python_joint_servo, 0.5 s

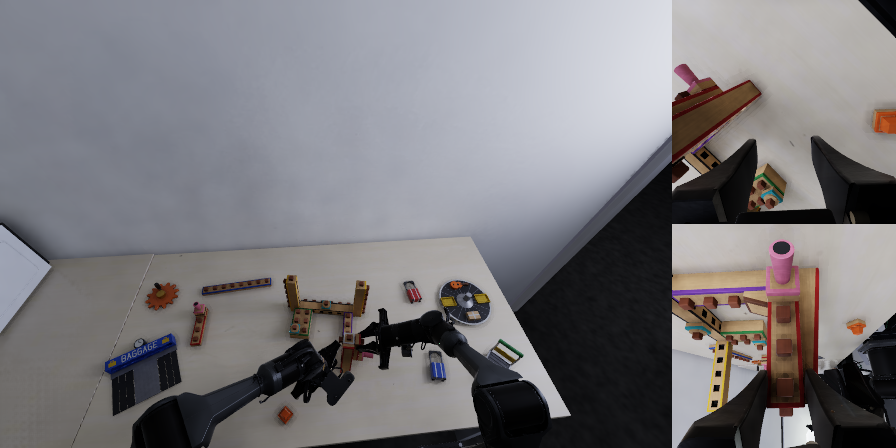R joints 7 95 -47 66 56 62, 280 -99 145, 10 78 -62, -99 13 1, 31. L joints -55 96 -65 2 52 79, 205 17 129, 17 -14 -98, -69 69 -22, 48. Camera -40 7 971, 69 -4 -72, -3 -100 2
right.servo_j([0.127, 1.658, -0.827, 1.146, 0.974, 1.088])
right.gripper.move(0.031)
left.servo_j([-0.965, 1.678, -1.138, 0.038, 0.904, 1.373])
left.gripper.move(0.048)

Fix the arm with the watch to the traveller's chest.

right.gripper.move(0.018)
left.servo_j([-0.766, 1.659, -1.050, -0.204, 0.873, 1.303])
